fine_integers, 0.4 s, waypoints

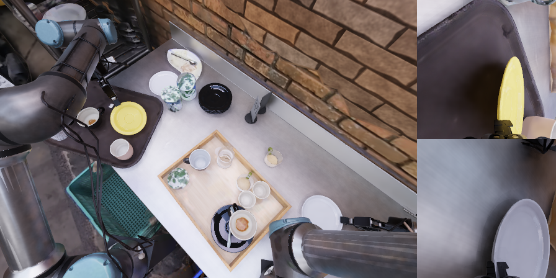R 233 -475 30, 11 73 -67, 10 67 74, 5. L 577 446 71, -57 -51 -64, -48 -43 77, 2. Camera 165 3 766, 39 5 -92, 13 -99 0
23301,-47515,2960,2166,28136,12413,513,57725,44569,7064,21091,-9394,-4358,192

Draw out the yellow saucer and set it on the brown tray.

23714,-47332,2275,2129,28136,12425,21,57547,44750,5163,21073,-9396,-4357,14
